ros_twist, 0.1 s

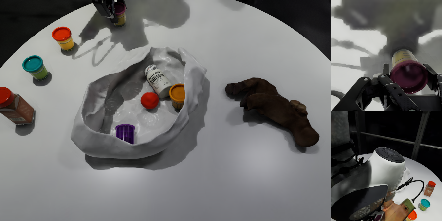R 418 -95 41, 4 13 -99, -94 33 0, 50. Camera 1008 52 563, -46 0 -89, -1 100 0

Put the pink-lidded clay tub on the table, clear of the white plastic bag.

twist: {linear: {x: 0.000, y: -0.003, z: -0.004}, angular: {x: -0.01, y: 0.00, z: 0.04}}
gripper: {position: 0.017}
